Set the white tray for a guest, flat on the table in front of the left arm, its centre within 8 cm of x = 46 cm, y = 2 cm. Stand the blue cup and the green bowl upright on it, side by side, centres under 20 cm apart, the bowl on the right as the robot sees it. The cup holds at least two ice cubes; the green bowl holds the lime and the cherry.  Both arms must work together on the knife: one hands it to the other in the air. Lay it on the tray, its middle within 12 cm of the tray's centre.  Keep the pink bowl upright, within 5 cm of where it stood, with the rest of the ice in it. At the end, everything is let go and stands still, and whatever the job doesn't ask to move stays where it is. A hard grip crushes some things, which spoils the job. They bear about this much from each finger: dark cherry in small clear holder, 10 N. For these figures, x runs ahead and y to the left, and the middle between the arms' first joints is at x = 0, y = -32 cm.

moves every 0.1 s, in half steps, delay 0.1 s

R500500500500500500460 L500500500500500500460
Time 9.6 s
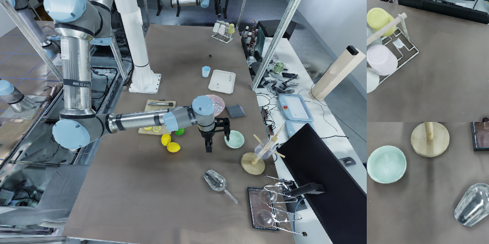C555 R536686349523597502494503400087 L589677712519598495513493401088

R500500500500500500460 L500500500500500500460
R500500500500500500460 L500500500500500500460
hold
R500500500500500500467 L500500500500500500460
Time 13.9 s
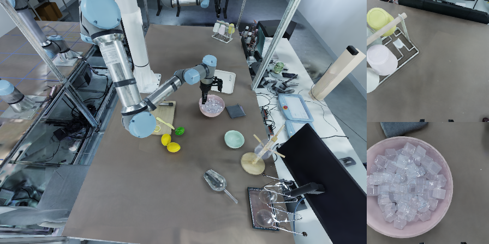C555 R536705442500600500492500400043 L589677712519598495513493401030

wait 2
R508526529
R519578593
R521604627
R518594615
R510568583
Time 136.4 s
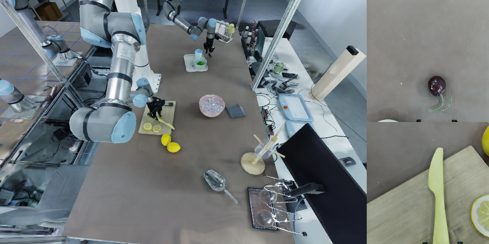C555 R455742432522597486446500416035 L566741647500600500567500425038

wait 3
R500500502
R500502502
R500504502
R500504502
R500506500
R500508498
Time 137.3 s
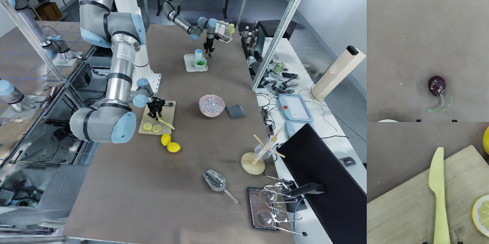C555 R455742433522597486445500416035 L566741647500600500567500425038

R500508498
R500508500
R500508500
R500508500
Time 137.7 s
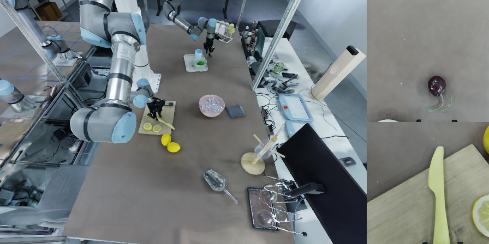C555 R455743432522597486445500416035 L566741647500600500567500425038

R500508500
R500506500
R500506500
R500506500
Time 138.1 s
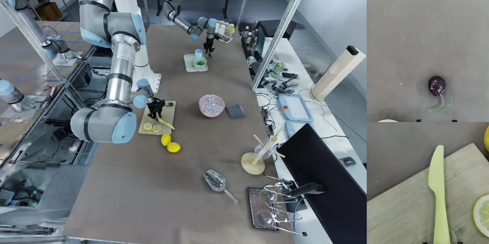C555 R455744432522597486445500416035 L566741647500600500567500425038

R500506500
R500506500
R500506500
R500506500
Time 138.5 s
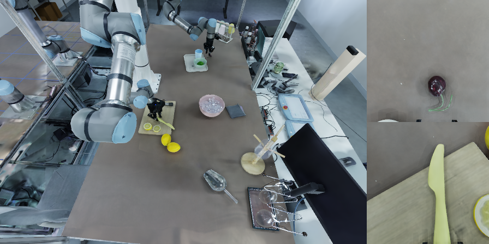C555 R455745432522597486445500416035 L566741647500600500567500425038

R500504500
hold
hold
hold
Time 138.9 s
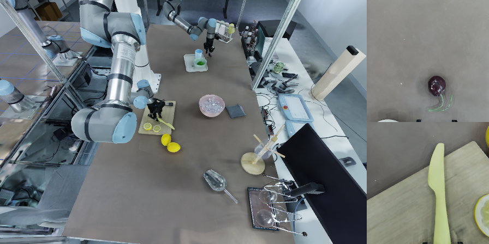C555 R455745432522597486445500416035 L566741647500600500567500425038

hold
R500500500500500500464
R500500500500500500464
R500500500500500500464
hold
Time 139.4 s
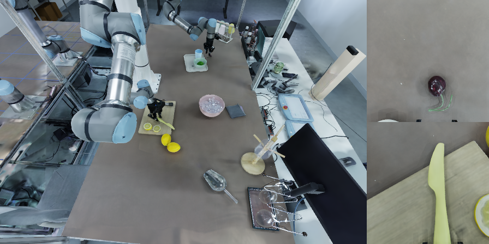C555 R455745432522597486445500416030 L566741647500600500567500425038

R500500500500500500475
R500500500500500500478
R500500500500500500478
R500500500500500500478
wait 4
R500456500
R500412500
R509380513498492500490
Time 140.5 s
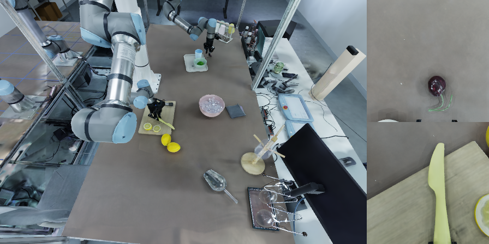C555 R455744433522597486445500416022 L566741647500600500567500425038

R520362529498484500490
R540366557498470498490
R556372582500458498490
R569380599500448498490
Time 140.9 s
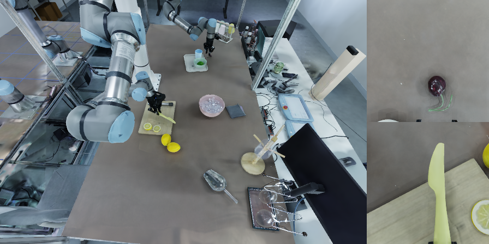C555 R457729436523597487451500413022 L566741647500600500567500425038

R577384615502444498490
R561412590502456498490
R543438561500468498490
R525464534500482498490
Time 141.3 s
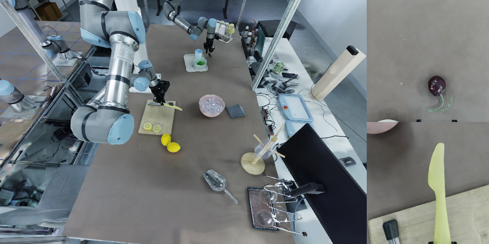C555 R465716448526596493470501405022 L566741647500600500567500425038

R513482517500490498490
R507490508
R502494504
hold
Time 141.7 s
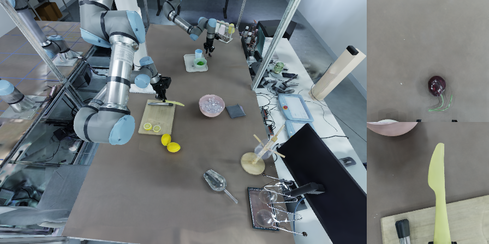C555 R467713451527596494475501403022 L566741647500600500567500425038

hold
hold
hold
hold
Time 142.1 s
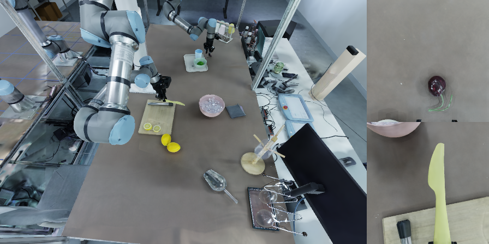C555 R467713451527596494476501403022 L566741647500600500567500425038

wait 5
L509504507
L517508513
L528512520
L534512524
L536516525
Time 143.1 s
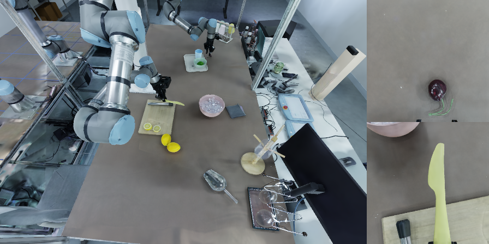C555 R467713451527596494476501403021 L567742648500600500567501425038

L536518525
L532524524
L528530522
L526534520
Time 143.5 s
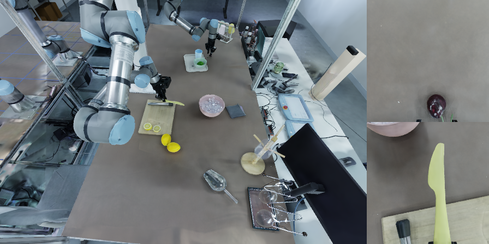C555 R467713451527596494476501403021 L571744651500600500567501425038

L523536518
L517532513
L513526509
L506518504
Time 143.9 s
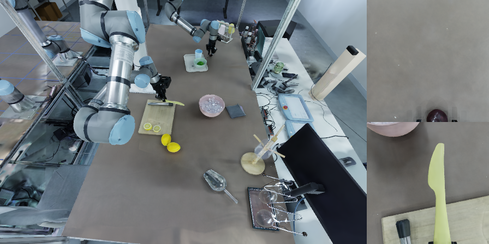C555 R467713451527596494476501403021 L574748653500600500567501425038

L504512502
L502506500500502500485
L500504500500502500485
L500502500500502500485
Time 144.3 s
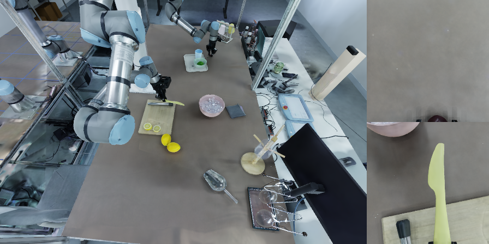C555 R467713451527596494476501403021 L575750654500600500567500425038

hold
hold
hold
hold
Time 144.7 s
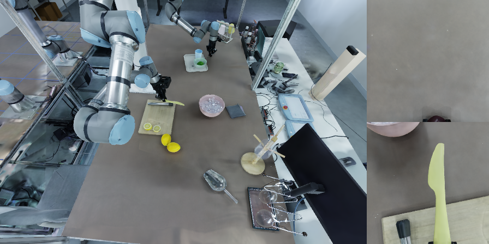C555 R467713451527596494476501403021 L574750654500600500566500425023

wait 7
L491460489498494500500
L482420479496488500500
L460396453490476501500
L441384432486464501500
L424384413482454499500
L413386400480448501500
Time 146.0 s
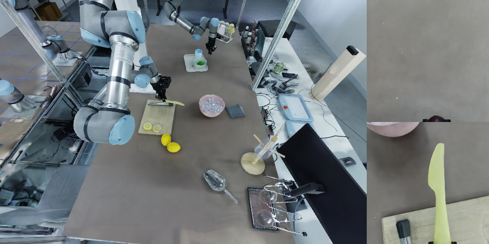C555 R467713451527596494476501403021 L571740649500600497572498431023

L406388395480444501500
L402390391478444502500
L424416417484456501500
L446442444488470501500
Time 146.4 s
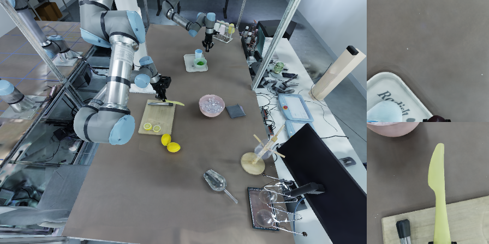C555 R467713451527596494476501403021 L560726636501599489586493449023

L468466468494484500500
L483484485496492500500
L491492493
L494498496
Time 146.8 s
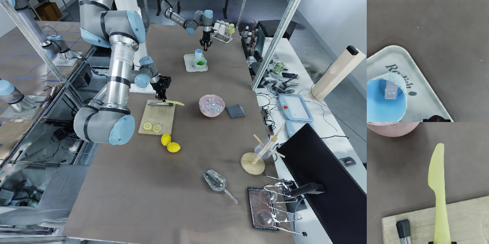C555 R467713451527596494476501403021 L556721631502599485590491457023

L496498498
hold
hold
hold
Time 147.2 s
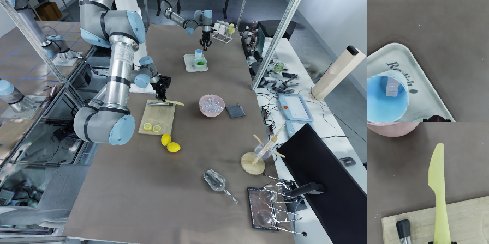C555 R467713451527596494476501403021 L555721631502599485590491458023

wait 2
L502502500
L500504498500496500500
L498508496500488498500
L495512492498482498500
L491518489498474496500
L489520485496466494500
L484522479494460494500
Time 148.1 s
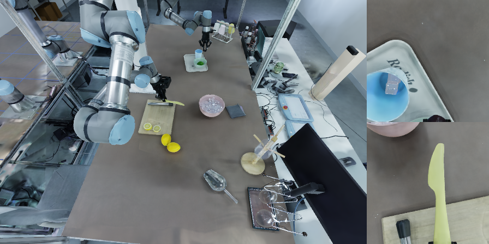C555 R467713451527596494476501403021 L554722630504599484593490464023

L482522475491452493500
L480524471489448493500
L478524468485442493500
L475522464481440493500
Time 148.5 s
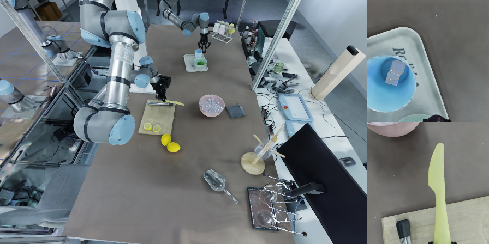C555 R467713451527596494476501403021 L552725627510598483597487482023

L473520462477436494500
L471516460475434494500
L469512458474434496500
L467510458470434498500
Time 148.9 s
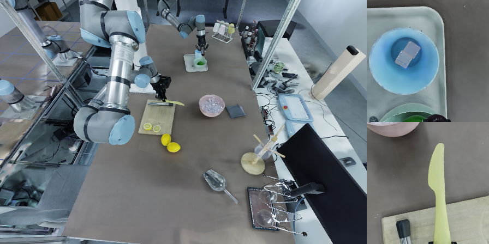C555 R467713451527596494476501403021 L549728623518596478598484508023

L467506458468436498500
L467502458466438500500
L467500460466440502500
L467496462466444504500
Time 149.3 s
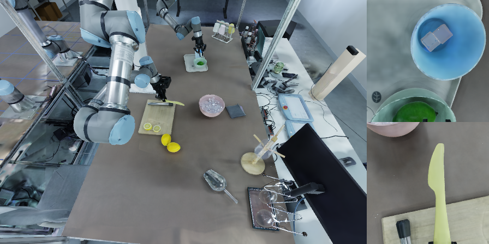C555 R467713451527596494476501403021 L545729618525593472592486536023

L469494466468448504500
L472494470470454504500
L476492476474462504500
L480494479478468504500
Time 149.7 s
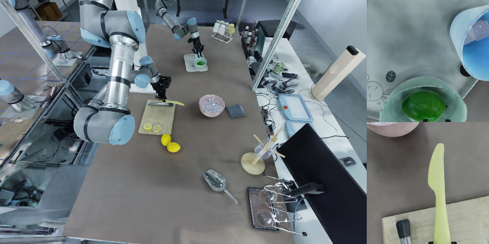C555 R467713451527596494476501403021 L542728614530589466582494557023

L487494485484478503500
L491496491490486503500
L496496494494492502500
L498498496
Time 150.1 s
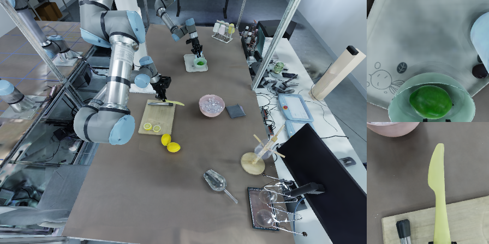C555 R467713451527596494476501403021 L540728612533587463576499565023

hold
hold
hold
L517462515502492506509
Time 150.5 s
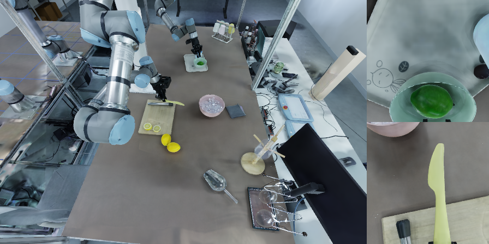C555 R467713451527596494476501403021 L540728612533587463575500566023

L532426530503486512509
L562402556508476524509
L584388574510470531509
L571410563508474527500
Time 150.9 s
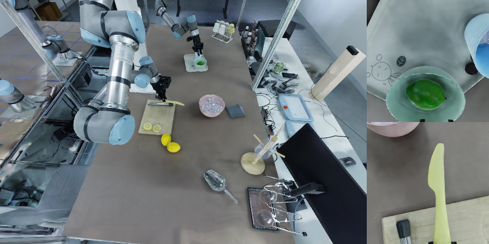C555 R467713451527596494476501403021 L543721615530589466572503570031

L551436546505480520500
L530462528503488512500
L517480515500494506500
L509490507
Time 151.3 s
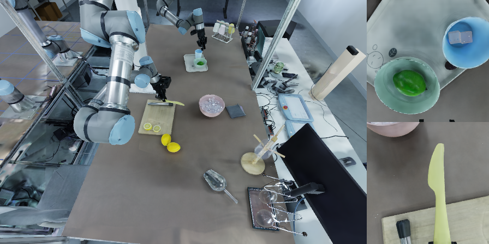C555 R467713451527596494476501403021 L550713621525592471564507576032

L506494504
L504498502
hold
hold
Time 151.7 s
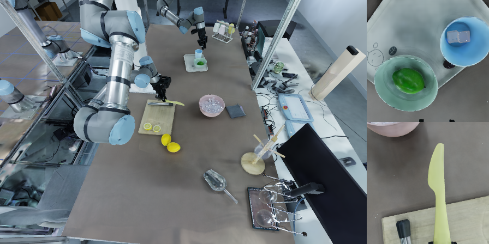C555 R467713451527596494476501403021 L551711621524592470564508577032

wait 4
L502512504502498504500
L505522510505494510500
L509532515507490514500
L511536517509488517500
L514538521509486517500
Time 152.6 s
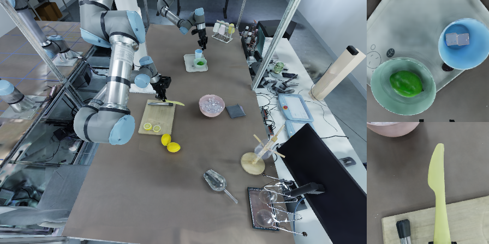C555 R467713451527596494476501403021 L551714622522594473562508578032

L511532517507488516500
L511534519507486518500
L511534519507486518500
L513538519507484520500
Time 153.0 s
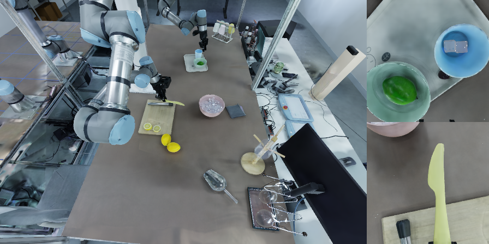C555 R467713451527596494476501403021 L553719624517596477558510581032

L514540521509484519500
L514540521509484519500
L514540521510484521500
L514540523510482523500
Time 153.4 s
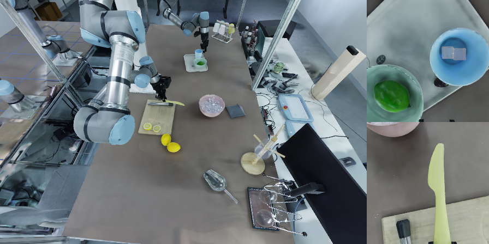C555 R467713451527596494476501403021 L554724627510598481552511585032

L514540523510480523500
L514540523510480525500
L511530517507484520500
L509518511505488514500
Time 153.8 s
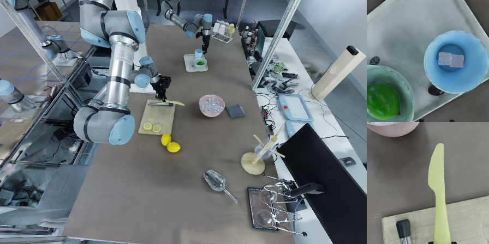C555 R467713451527596494476501403021 L556729630502599486544512589032

L507510508503492508500
L504502504500496504500
hold
hold
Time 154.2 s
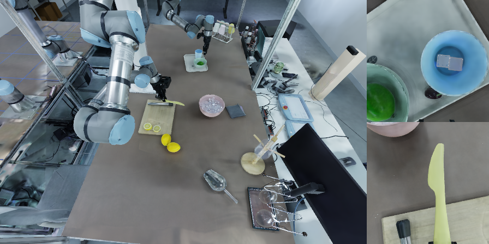C555 R467713451527596494476501403021 L556731631498599488541512591032

hold
hold
hold
hold
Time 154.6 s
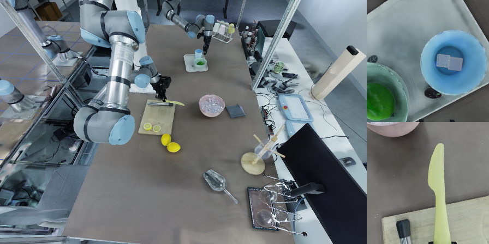C555 R467713451527596494476501403021 L557730631498599487540513591032

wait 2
L492482503502516498500
L484464507504530498500
L479460510504546496512
L475462512506556496512
L471472512506560496525
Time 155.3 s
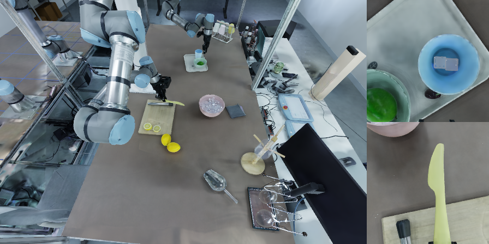C555 R467713451527596494476501403021 L555727631497599488549511586032

L469482512506564496525
L467488514506564496529
L465494513506566496526
L465498513506566496534
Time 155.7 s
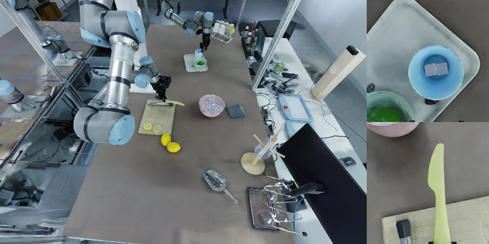C555 R467713451527596494476501403021 L552724633497600491570508571055

L465500513506566496531
L473502508504550496522
L475504508504548496518
L475506508504546496507
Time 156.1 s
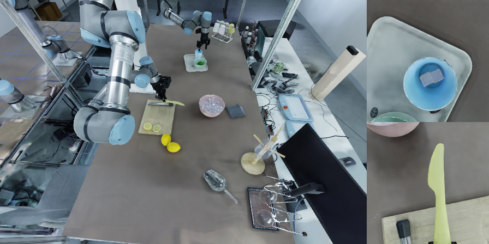C555 R467713451527596494476501403021 L548724634497600494586506551085

L478506506504540498500
L478508506504540498500
L478510506504538498500
L480510505502538498500
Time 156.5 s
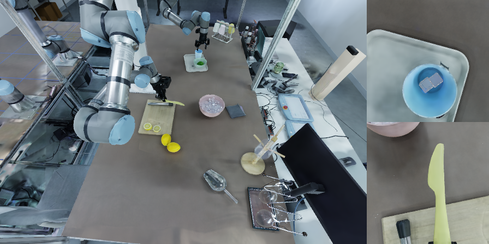C555 R467713451527596494476501403021 L546725635497600496593504536088

L482510505502534498500
L482510505502530498500
L484510503502528498500
L486510503502526498500
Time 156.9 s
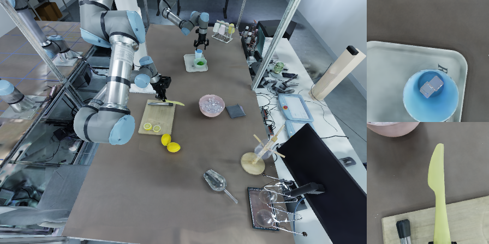C555 R467713451527596494476501403021 L544726636498600497597503522088

L488510503502524498500
L488510501502522498500
L490508501502520498500
L490506501502516498500
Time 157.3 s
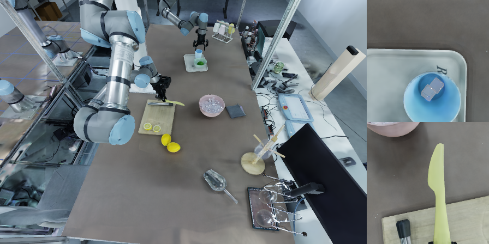C555 R467713451527596494476501403021 L542727636499600498599502513088

L492506501502514498500
L492506501500514500500
L492506501500514500500
L492506501500514500500
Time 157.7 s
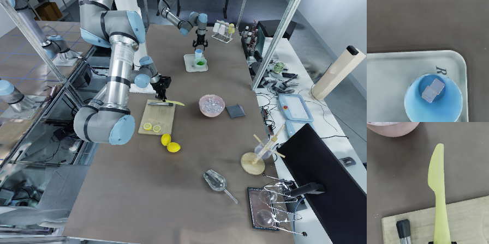C555 R467713451527596494476501403021 L542728636499600499600501507088

L492506501502514500500
L492506501502514498500
L492506501502514498500
L490506503502514498500
